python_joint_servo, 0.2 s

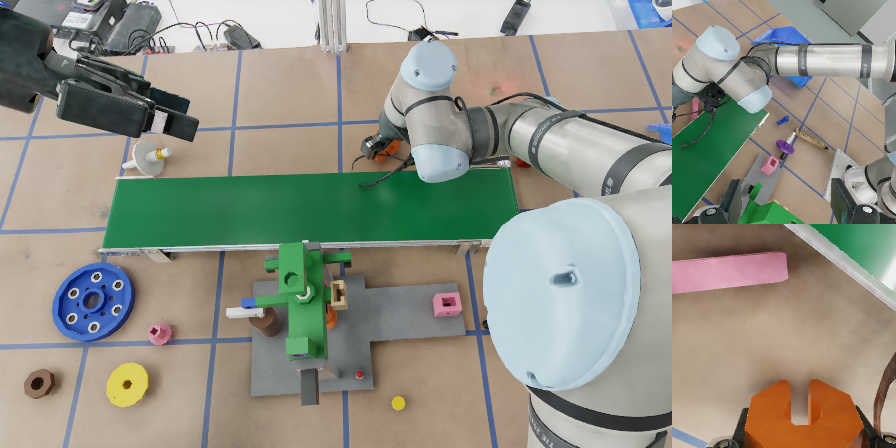R joints 99 -50 89 -144 -83 -206, 704 -101 26, 21 15 -97, -58 82 0, 65. L joints -76 -81 -91 -115 39 73, 444 133 477, 1 -80 -60, -77 -39 51, 64. Camera 179 -22 807, 41 3 -91, -2 -100 -5
right.servo_j([1.721, -0.869, 1.556, -2.510, -1.455, -3.602])
right.gripper.move(0.065)
left.servo_j([-1.325, -1.414, -1.592, -2.001, 0.681, 1.282])
left.gripper.move(0.064)

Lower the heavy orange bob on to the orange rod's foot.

right.servo_j([1.723, -0.903, 1.514, -2.420, -1.437, -3.563])
right.gripper.move(0.025)
